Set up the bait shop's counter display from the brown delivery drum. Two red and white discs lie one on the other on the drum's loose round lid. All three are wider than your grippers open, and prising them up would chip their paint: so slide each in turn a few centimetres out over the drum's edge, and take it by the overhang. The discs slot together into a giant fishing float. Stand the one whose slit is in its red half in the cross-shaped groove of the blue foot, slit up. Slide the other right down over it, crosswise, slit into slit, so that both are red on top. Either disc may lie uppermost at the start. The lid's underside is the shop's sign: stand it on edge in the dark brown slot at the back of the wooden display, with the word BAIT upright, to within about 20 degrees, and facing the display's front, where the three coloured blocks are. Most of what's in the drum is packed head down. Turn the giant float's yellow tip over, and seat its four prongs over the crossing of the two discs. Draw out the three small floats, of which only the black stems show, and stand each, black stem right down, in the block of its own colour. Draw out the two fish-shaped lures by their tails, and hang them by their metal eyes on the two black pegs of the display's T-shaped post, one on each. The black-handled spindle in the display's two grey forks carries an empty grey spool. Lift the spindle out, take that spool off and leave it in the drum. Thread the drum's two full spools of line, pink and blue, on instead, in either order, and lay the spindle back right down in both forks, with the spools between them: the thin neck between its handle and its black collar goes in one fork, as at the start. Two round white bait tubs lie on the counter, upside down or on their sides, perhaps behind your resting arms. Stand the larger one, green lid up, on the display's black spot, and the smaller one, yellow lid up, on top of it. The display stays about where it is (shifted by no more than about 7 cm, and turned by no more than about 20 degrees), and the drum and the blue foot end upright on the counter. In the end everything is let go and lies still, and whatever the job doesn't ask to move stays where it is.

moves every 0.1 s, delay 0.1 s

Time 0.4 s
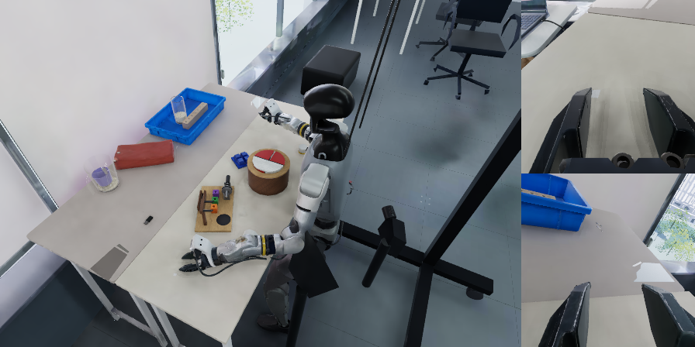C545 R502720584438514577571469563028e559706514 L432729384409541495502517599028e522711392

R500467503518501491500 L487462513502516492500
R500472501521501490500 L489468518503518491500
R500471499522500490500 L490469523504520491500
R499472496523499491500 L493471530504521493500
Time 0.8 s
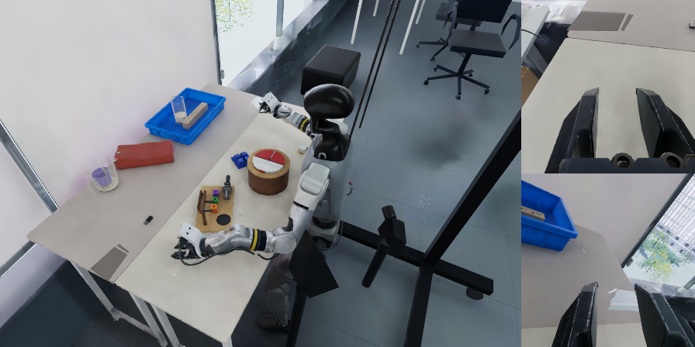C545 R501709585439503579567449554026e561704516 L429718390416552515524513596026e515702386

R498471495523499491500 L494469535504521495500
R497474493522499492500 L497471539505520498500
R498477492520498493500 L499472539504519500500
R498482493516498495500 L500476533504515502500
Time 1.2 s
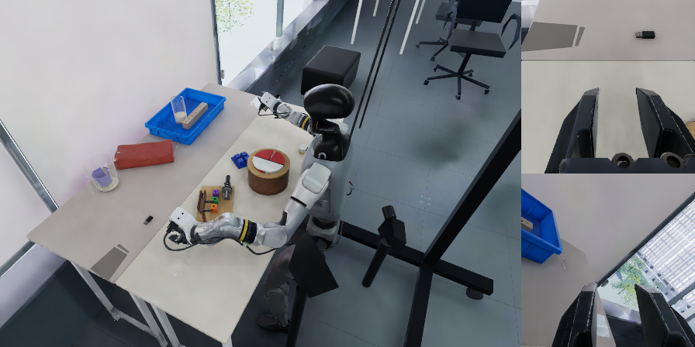C545 R499699582435488575559430540026e563703517 L428711404427557538549505587026e508694386

R498483492515498495500 L501475534503515504500
R498484491516498495500 L503474537503515505500
R498484490516498495500 L504472538502515507500
R498485489516497496500 L506473539502516508500
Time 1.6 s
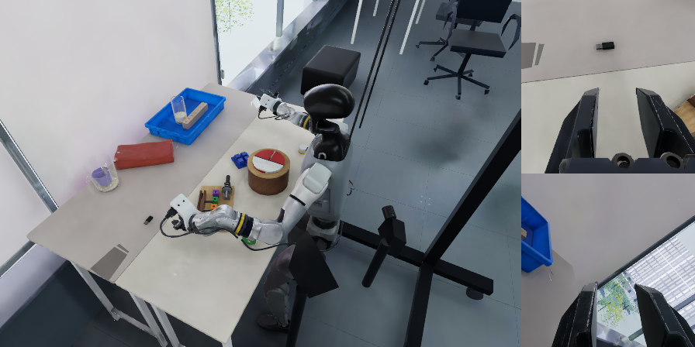C545 R498694579431481570553421530026e564702518 L430707415433556550561503579026e506693387

R498486487516497496500 L507474540502516509500
R498487487515497496500 L507475540502516509500
R498488485515496496500 L510475541502516510500
R498489484516495496500 L512476542502516510500
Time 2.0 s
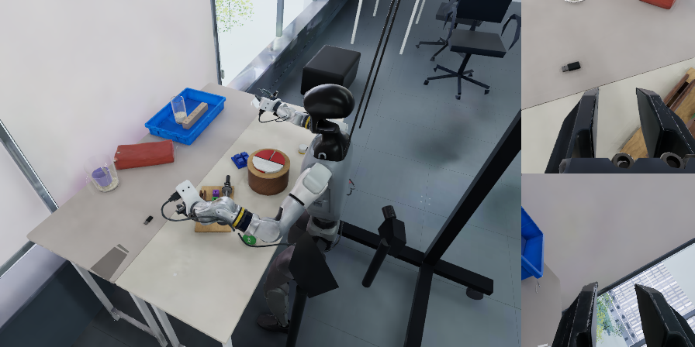C545 R496690574426473562548414519026e566701518 L433704427441553561574506567026e504692389

R498490484515495496500 L512477540502516510500
R498492482515494496500 L514477539501516510500
R499494480515494496500 L516479539500517510500
R500495482514494497500 L515480536500515509500
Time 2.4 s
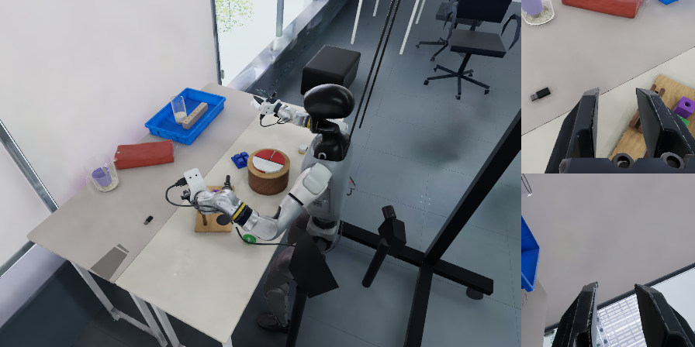C545 R493688566419467548541409507026e569699519 L440701442451550572586511550026e503693391

R500496479514493497500 L517481535500516509500
R501498477515492496500 L520483535499517509500
R501498479513493497500 L518484531499515509500
R503500477512491497500 L520486530499516508500
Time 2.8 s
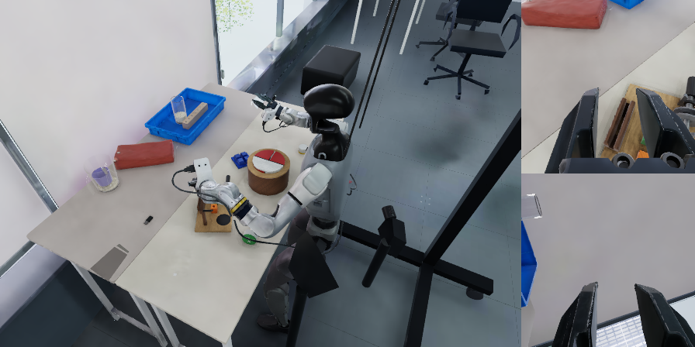C545 R492688557412465533536407497026e573698519 L447700453463550578593516534026e501693393

R505503474513490496500 L523487531498517508500
R506503479511491496500 L519487526499515508500
R507505476511490496500 L522489525498515507500
R510508472511488495500 L526490525498517506500
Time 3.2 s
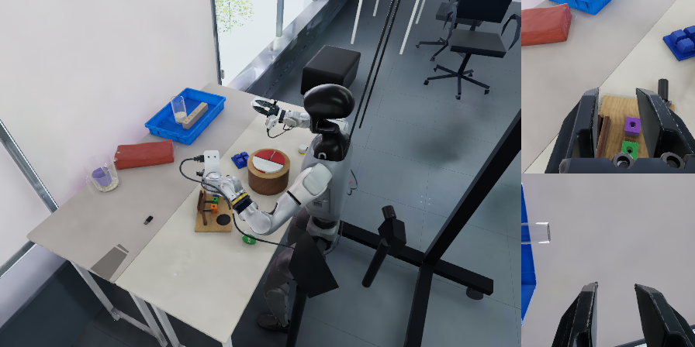C545 R493689549408467519532406491026e576696519 L454700461474552581596519518026e500692395

R509506478509491496500 L521489521499514505500
R512506478507490497500 L521491517498514504500
R516508476507488496500 L523492517498516504500
R516508478507489496500 L522492516498515504500
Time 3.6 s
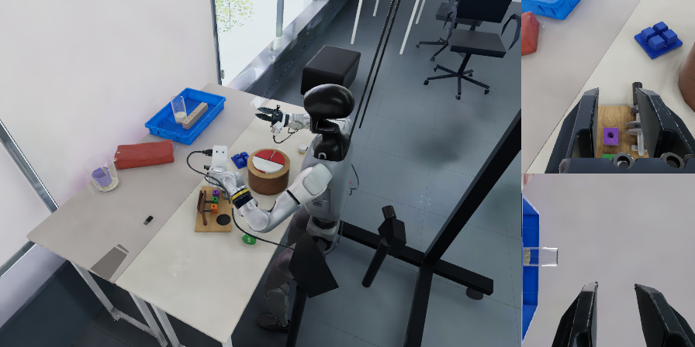C545 R496694538404473501526404488026e581693519 L464702467490557582598519499026e498692397

R518506478506489497500 L522493513499515503500
R522507477504489496500 L523494511499515502500
R523508478504488495500 L523494510499515502500
R525505478502488495500 L523494509499514501500
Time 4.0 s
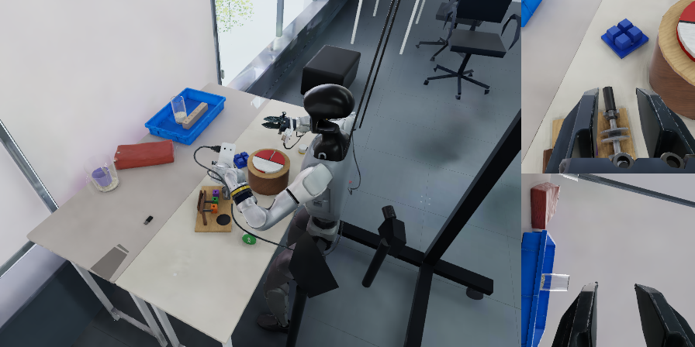C545 R503699528403481484521403487026e586689518 L473704470505560580597516482026e497691398

R527505479501489495500 L523494508500515500500
R530506478500489494500 L523494507500515500500
R531501480499489495500 L523494506500515499500
R533499481497490494500 L522495504500514498500
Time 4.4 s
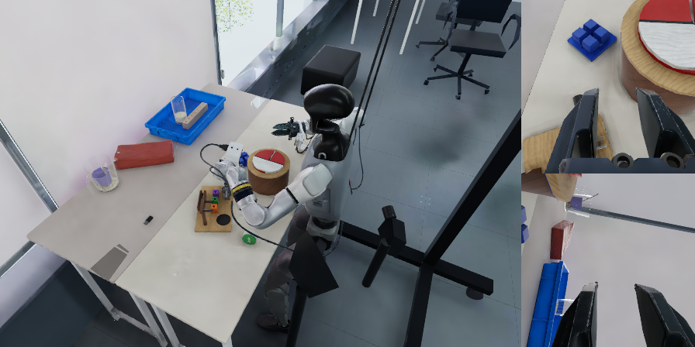C545 R514703518406490468513401493026e592682517 L483706471522564574593510465026e497691399

R532498483497491495500 L522495503501514498500
R523496489498494497500 L515493503502511499500
R520494492498495497500 L512492503502509500500
R519494494497497497500 L511492503502508500500
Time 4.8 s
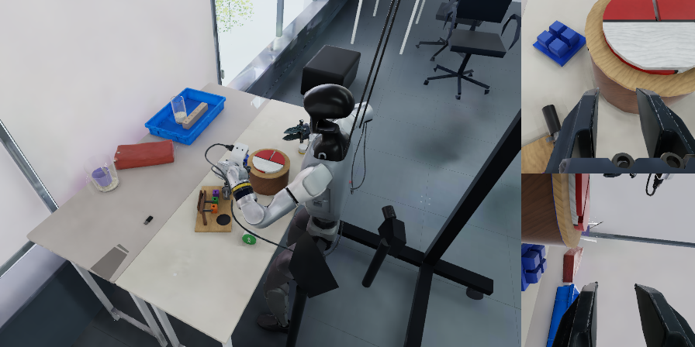C545 R523702513409494460507400498026e596676515 L489708471533564569589504454026e496691400

R518495494497498497500 L509492502503507500500
R514494497498499498500 L508491503503507501500
R513496499498500498500 L506490503503506501500
R511497500499500498500 L505491503503505501500e497492499
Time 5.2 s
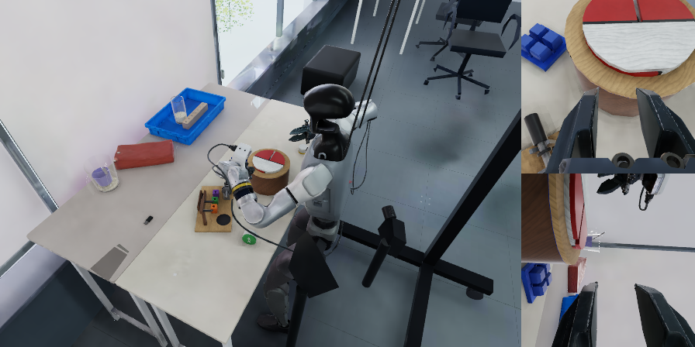C545 R527701510410496456504400502026e598674513 L492709471539564566586501449026e496691400

R510497501499501498500 L503490503504504501500e497491499
R509498501499501498500 L503490503504504501500
R509498502 L502490504504503501500
R508499502499501499500 L501490503503503502500
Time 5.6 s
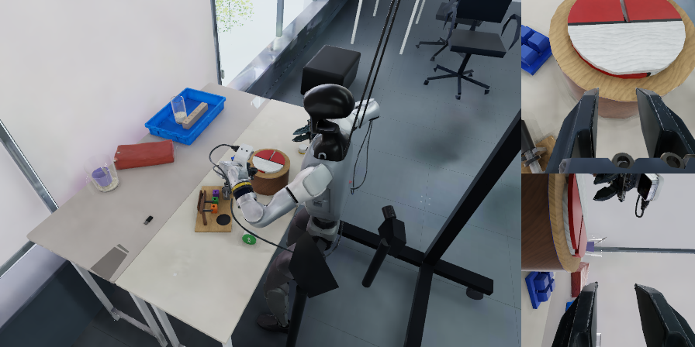C545 R530700508411496455502400505026e600672512 L495710470543563564584499445026e496690400

R507499503 L500490504503502503500
R504500504 L499489504504502503500
R503500505 L498489504504502503500
R502501505 L498488504504501503500
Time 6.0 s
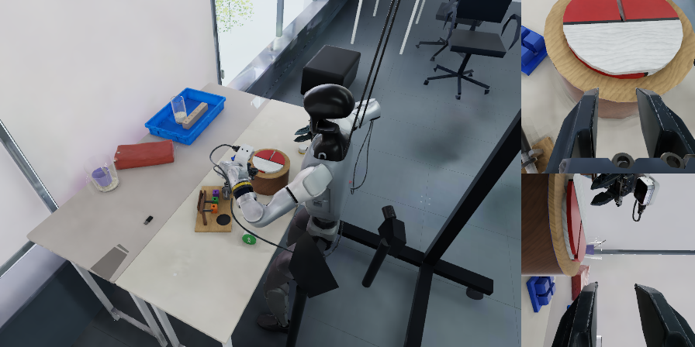C545 R531700508411496454502400506026e600672511 L495710470544564563583498444026e496690400

R502501506501503499500 L497488504504501503500
R502501506501503499500 L497488504504501503500
R502501506501503499500 L497488504505501503500
R502501506501503499500 L497489504505501503500
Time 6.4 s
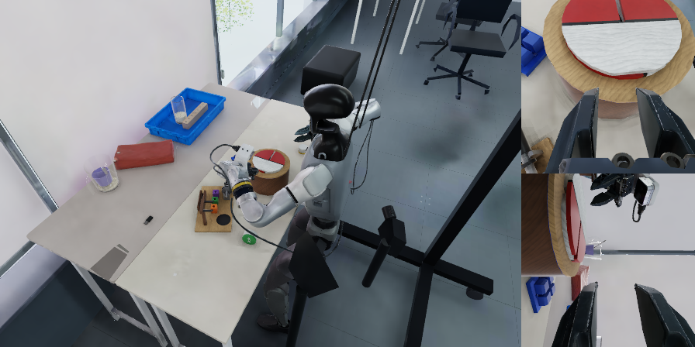C545 R531700508411496454502400506026e600672511 L495710470544564563583498444026e496690400

R502501506501503499500 L497489504504501503500
R502501506501503499500 L497489504504501503500
R502501506501503499500 L497489503504500502500
R502501506500503499500 L497489504504500502500
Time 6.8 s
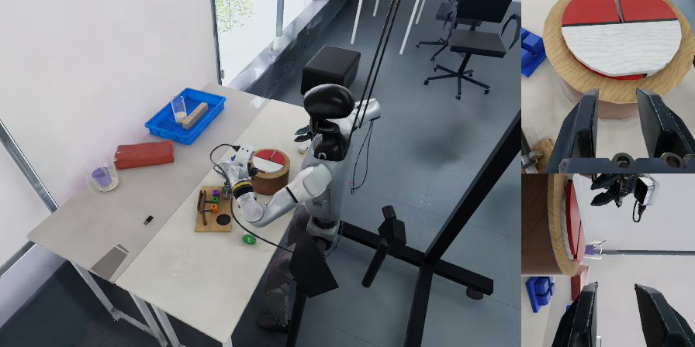C545 R531700508411497454501400505026e600672511 L495710470544564563583498444026e496690400

R501501505 L497489504504500503500
R501500504 L497489504504501503500
R501500503 L497489503504501503500
R501500503 L497489503504501503500
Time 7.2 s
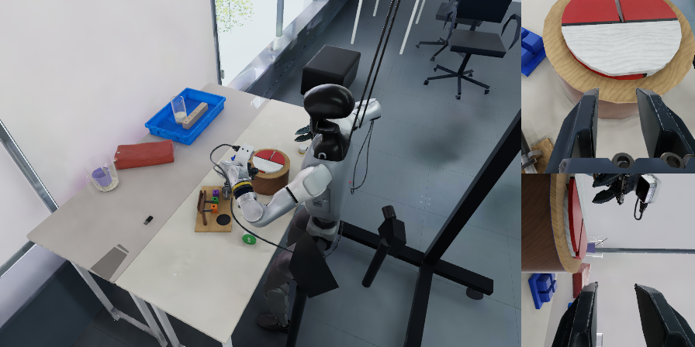C545 R531700508411497455501400505026e600671511 L495710470544564563583498444026e496690400

R500500503 L497489504504501503500
R500500503 L497489504504501503500
R500500503 L496489504504501503500
R500500502 L496489504504501503500
R500500502 L496489504505500503500
R500500502 L497488504505500503500
R500500502 L497488504505501503500
R500500502 L497488504504501503500
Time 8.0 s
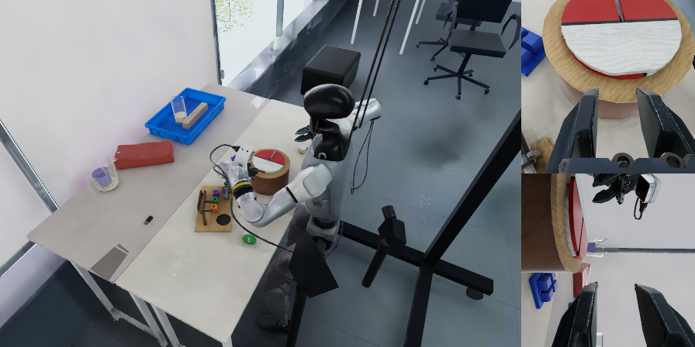C545 R531700509411497455501400505026e600671511 L495710470544563563583498444026e496690400

R500500502 L497489504504501503500
L497489504504501503500
L497489504504501503500
L496489504504500503500
L496489504504500503500
L496488504504500503500
L497488503504501503500
L497488504504501503500
L497488504505501503500
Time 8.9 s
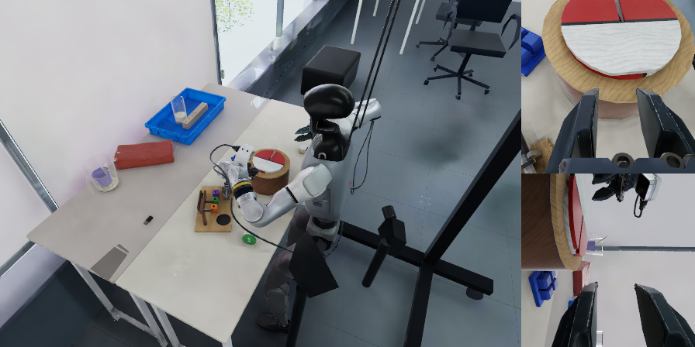C545 R531700509410497456501400505026e600671511 L495710470544564563583498444026e496690400

L497488504505501503500
L496488504504501503500
L497489504504500503500
L496489504504500503500
L497489504504500503500
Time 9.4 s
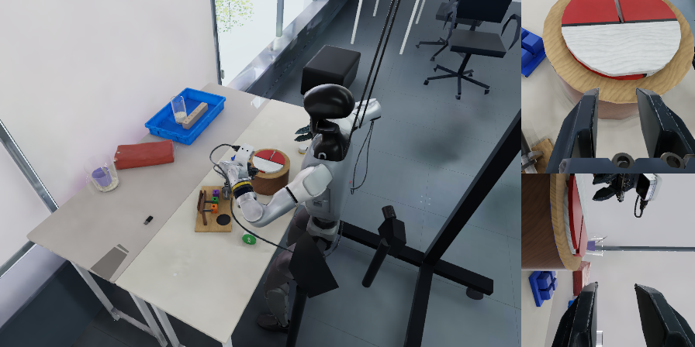C545 R531700509410497456501400505026e600671511 L495710470544564563583498444026e496690400

L497489503504501503500
L497491505505502504500
L497493508506502505500
L496494508506502505500
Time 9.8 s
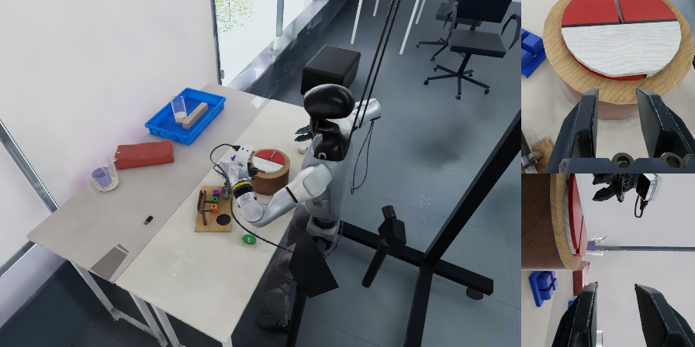C545 R531700509410497456501400505026e600671511 L496710471545563564582500443026e496690401

L495496508505502505500
L494497508505502505500
L495496507504502505500
L495496505504501504500
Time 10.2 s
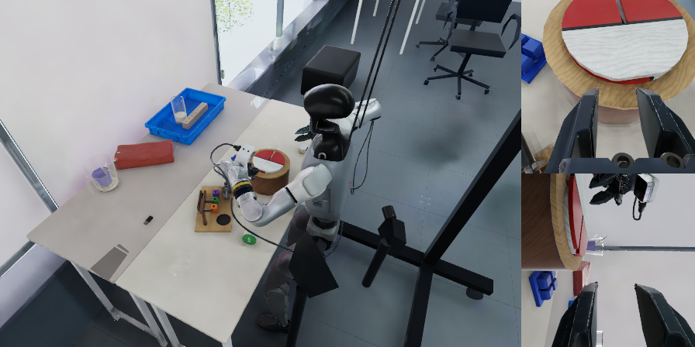C545 R531700509410497456501400505026e600671511 L496712473545563564581502441026e496691402

L495498504504500504500
L496496504504500504500e498495499
L495496504504500504500e498494499
L497495504504501502500
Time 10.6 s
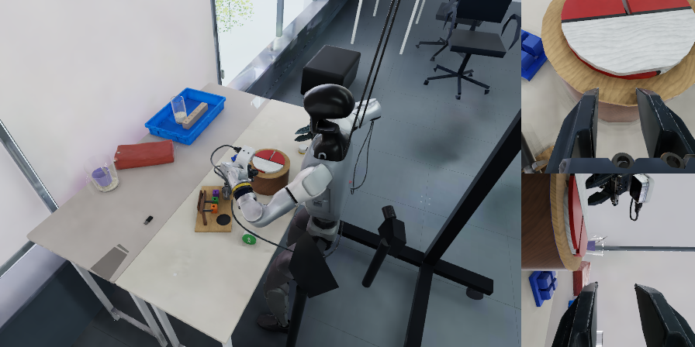C545 R531700509410497456501400505026e600671511 L495714472543564563581503442026e496691402

L497494506505501502500
L496495505504501502500
L496495504503500502500
L496495503503500502500
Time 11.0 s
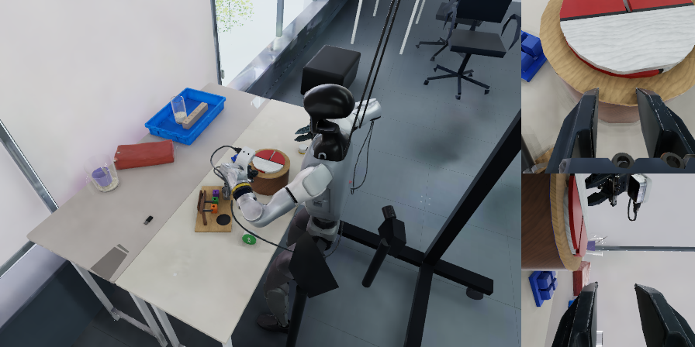C545 R531700509410497456501400505026e600671511 L495714473544563564580504441026e496691402

L500500500500500500500
hold
L500499500
L499497500
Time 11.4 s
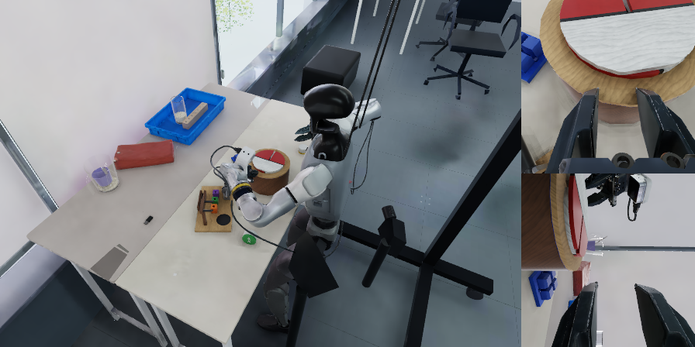C545 R531700509410497456501400505026e600671511 L495714473544563564580504441026e496691402

L499496500
L499495500
L498494500
L498494500
L498493500
L498492500
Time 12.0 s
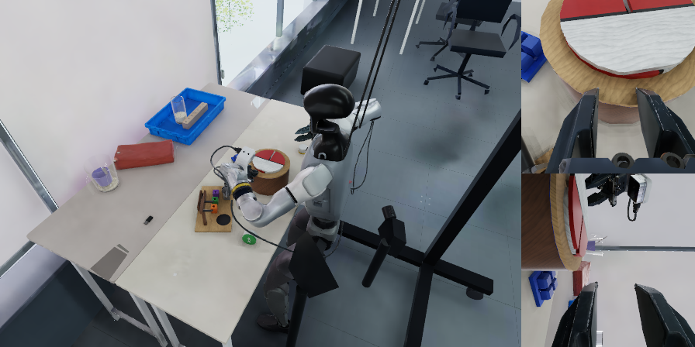C545 R531700509410497456501400505026e600671511 L495714473544563564581503441026e496691402

L497492501
L497491502
L497491502
L497491502
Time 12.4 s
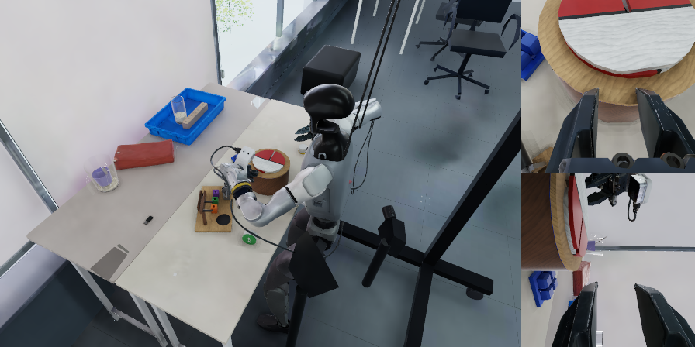C545 R531700509410497456501400505026e600671511 L496714473545564563581501441026e496691402

L497491502503500502500
R500502500 L496489502503500502500
R500504500 L496487502503500502500
R500506500 L496485502503500502500
R500507500 L496483503504500503500
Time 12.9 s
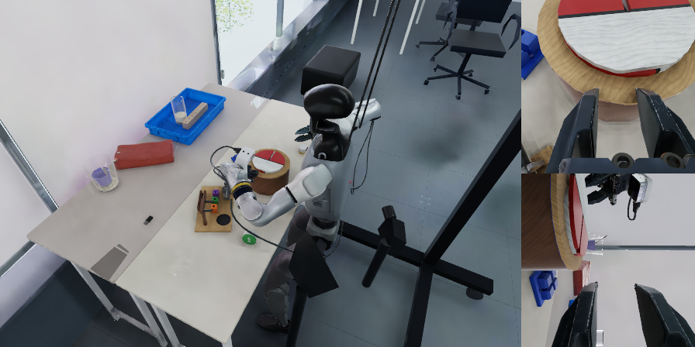C545 R531701509410496456501400506026e600672511 L495714472545564562581500442026e495690402

R500508500 L497482505504500503500
R499508500 L498483506505500504500
R500508500 L499486507505500503500
R500508500 L500488507505501503500
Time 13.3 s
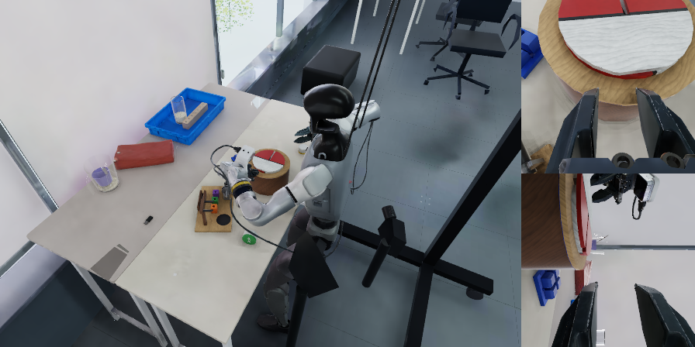C545 R531704510410496456501400506026e600674512 L496713472544564562581500442026e495690402

R500508499 L501489509504501503500
R500508499 L502489510504501503500
R500508499 L504489511504501503500
R500508499 L504488511505501503500
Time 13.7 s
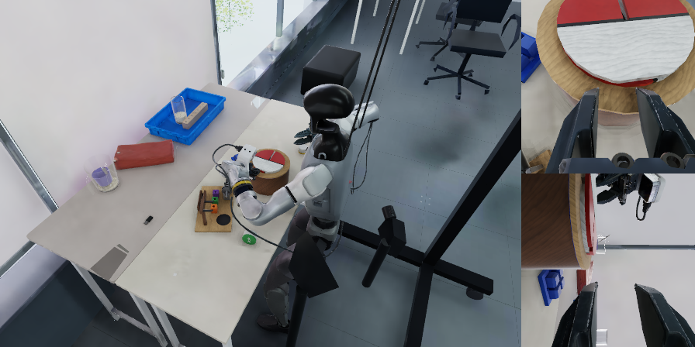C545 R531706510410496457501400506026e599676512 L497713474544564562581500442026e495690403

R500508499 L506488513505501503500
R500507499 L507488515504501503500
R499507500 L509488516504501502500
R499508499 L510489516504501502500
